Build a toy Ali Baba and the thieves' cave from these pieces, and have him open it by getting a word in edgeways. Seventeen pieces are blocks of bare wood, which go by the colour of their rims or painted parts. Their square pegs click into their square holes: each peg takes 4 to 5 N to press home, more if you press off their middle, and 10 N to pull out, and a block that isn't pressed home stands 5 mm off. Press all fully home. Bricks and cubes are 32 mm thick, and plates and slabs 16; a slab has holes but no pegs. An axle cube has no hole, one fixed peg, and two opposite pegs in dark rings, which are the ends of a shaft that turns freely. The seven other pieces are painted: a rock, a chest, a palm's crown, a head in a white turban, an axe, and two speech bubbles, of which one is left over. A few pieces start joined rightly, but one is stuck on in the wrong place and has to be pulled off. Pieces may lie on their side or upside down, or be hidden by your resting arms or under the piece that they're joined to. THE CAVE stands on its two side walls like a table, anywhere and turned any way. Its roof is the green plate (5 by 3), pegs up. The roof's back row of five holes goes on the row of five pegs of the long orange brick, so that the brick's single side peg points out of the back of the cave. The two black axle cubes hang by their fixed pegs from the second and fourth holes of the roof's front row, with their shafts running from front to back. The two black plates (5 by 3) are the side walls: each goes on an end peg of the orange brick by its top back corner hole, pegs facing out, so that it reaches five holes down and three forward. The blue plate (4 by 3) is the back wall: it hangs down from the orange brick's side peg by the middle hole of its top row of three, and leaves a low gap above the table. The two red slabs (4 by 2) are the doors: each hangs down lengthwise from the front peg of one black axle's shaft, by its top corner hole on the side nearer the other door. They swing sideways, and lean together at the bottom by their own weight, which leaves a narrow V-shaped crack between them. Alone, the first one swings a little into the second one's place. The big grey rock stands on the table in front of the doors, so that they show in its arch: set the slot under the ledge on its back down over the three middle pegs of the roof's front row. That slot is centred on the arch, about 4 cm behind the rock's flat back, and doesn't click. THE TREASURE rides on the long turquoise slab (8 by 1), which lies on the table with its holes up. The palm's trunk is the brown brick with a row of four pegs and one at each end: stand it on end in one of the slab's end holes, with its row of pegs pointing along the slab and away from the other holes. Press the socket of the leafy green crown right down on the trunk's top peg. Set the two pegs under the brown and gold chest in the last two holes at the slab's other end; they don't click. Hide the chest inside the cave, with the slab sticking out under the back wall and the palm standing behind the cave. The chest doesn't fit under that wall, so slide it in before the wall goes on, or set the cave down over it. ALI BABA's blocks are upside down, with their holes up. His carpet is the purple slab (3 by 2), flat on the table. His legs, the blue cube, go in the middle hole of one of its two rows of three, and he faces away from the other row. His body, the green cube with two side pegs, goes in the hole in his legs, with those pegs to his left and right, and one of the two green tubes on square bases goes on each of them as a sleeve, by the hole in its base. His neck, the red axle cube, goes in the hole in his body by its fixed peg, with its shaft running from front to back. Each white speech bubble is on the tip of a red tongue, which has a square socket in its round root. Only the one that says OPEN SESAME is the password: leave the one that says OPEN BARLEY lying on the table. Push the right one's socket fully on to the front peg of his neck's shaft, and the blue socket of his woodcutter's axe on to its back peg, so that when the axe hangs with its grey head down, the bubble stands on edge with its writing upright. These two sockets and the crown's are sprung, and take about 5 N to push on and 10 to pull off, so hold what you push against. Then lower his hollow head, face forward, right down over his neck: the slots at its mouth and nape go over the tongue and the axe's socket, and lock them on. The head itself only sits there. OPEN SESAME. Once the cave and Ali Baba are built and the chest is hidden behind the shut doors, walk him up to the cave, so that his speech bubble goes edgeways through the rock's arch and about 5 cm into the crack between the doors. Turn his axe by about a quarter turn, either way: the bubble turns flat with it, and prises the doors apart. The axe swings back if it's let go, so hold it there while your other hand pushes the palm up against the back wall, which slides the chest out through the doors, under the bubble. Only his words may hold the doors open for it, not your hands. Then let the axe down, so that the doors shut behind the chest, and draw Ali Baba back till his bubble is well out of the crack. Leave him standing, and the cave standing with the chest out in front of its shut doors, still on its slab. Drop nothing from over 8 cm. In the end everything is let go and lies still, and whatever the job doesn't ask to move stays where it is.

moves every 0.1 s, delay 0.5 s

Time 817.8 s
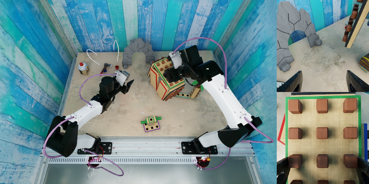C560 R536660371466576555587503550078 L480687382557527577578510438056

R502518506492515497490 L468522502490488504500
R502520506492515496490 L467524500490488504500
R502522506492516496490 L464526498489487503500
R502525508492518495490 L456531498487485504500
R501529509492519495490 L454535495486484504500
